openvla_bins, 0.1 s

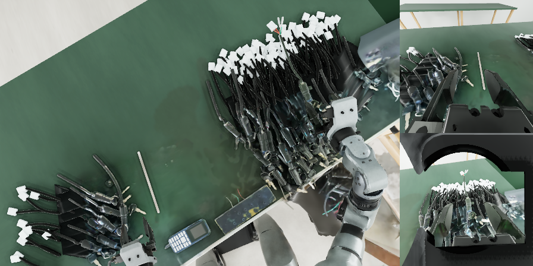R 297 -78 811, -24 -76 60, 96 -26 5, 62. L -168 236 853, -29 -81 52, 95 -32 4, 49. Camera 992, 0 -15 -99

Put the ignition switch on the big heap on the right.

done
